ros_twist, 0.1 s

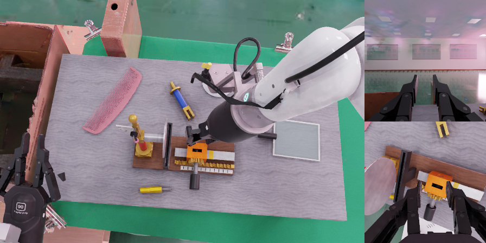R 453 -15 264, 7 30 -95, 25 -93 -28, 36. L 404 294 346, 94 -4 34, -4 -100 0, 24. Camera 232 3 990, 34 3 -94, 8 -100 0

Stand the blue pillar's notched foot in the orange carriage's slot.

right_twist: {linear: {x: 0.042, y: 0.009, z: -0.004}, angular: {x: 0.03, y: -0.15, z: 0.13}}
right_gripper: {position: 0.036}
left_twist: {linear: {x: 0.000, y: 0.000, z: 0.000}, angular: {x: 0.00, y: 0.00, z: 0.00}}
left_gripper: {position: 0.024}
